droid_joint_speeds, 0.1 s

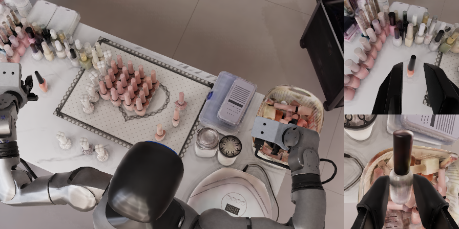R joints -73 -85 58 0 24 8 65, 313 -187 132, 24 41 -88, 95 8 29, 25. L joints 27 63 66 -4 -63 58 -13, 210 442 167, 78 27 -56, 33 -95 0, 22. Camera -163 -116 1320, 34 14 -93, 38 -93 0

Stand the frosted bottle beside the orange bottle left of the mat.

[-0.05, 0.06, -0.02, -0.02, 0.06, 0.00, 0.02, 1.00, 0.02, -0.08, -0.02, -0.12, 0.00, -0.07, -0.09, 0.64]
